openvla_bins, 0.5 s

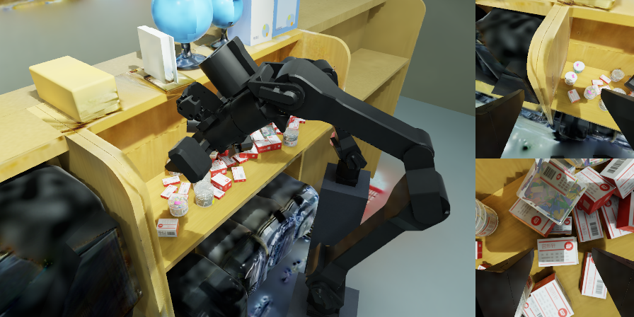R -59 -2 1067, -14 52 84, 94 -19 27, 65. L -96 -11 604, -72 35 59, 35 -55 76, 86. Camera 697, 0 -80 -60

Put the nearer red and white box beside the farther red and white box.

124 128 126 126 121 119 195 128 128 128 128 128 128 255
